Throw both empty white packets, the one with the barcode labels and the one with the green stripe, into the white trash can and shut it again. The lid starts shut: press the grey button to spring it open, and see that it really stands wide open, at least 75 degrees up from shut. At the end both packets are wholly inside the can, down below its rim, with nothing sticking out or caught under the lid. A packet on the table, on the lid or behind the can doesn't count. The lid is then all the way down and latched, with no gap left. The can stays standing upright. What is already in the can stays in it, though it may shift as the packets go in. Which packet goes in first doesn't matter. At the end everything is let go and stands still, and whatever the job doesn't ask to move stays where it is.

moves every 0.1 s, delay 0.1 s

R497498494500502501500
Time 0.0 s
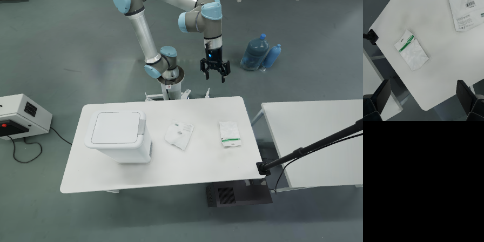C561 R543651388519592467576465446087

R488494479502507502500
R474489457504514504500
R458486436506521505500
R440486422508526506500
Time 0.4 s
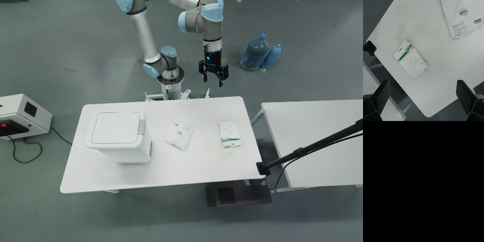C561 R537649378512594468571469436087

R421488414509530507500
R404492414511532507500
R391497421511532506500
R383502432511531505500
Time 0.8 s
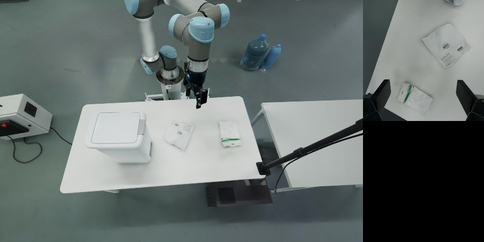C561 R502645344492598481539486409087

R383506447510529504500
R393509462509526503500
R414509476507520502500
R445507488505512501500
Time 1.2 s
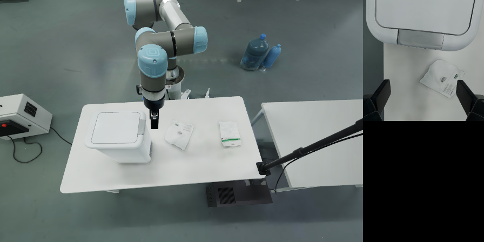C561 R466647329484599495510497401087

R476503495502505501500
R494501499
hold
hold
